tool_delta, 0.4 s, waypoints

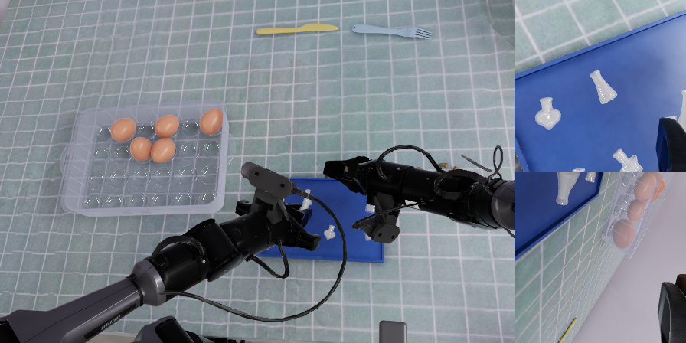R -34 745 316, -84 35 42, -44 -89 -15, 7. L -91 771 257, 45 77 45, 84 -19 -52, 15. Camera 863, -19 90 39, 98 21 0

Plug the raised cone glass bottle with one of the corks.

R508504509498503501495 L504501499500500500496
